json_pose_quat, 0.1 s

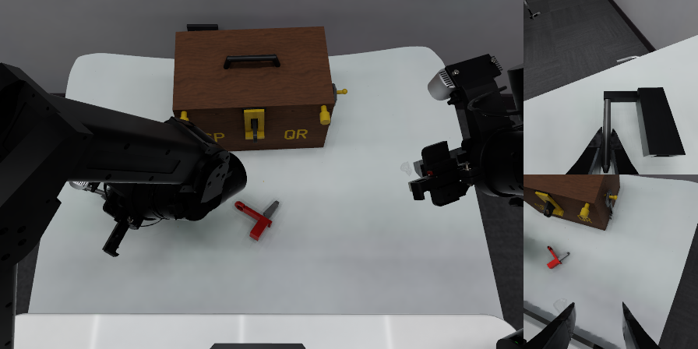R 226 -209 232, 46 26 -85, 32 -94 -11, 41. L 274 215 68, 30 75 -59, 92 -40 -4, 7. Camera 5 2 691, 43 -2 -90, -5 -100 0
{"right": {"position": [0.226, -0.209, 0.232], "rotation": [0.097, -0.951, -0.144, -0.256], "gripper": 0.041}, "left": {"position": [0.274, 0.215, 0.068], "rotation": [0.263, -0.750, -0.482, -0.370], "gripper": 0.007}}

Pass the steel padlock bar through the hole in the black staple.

{"right": {"position": [0.233, -0.177, 0.232], "rotation": [0.108, -0.974, -0.082, -0.181], "gripper": 0.042}, "left": {"position": [0.274, 0.193, 0.076], "rotation": [0.217, -0.801, -0.407, -0.381], "gripper": 0.000}}
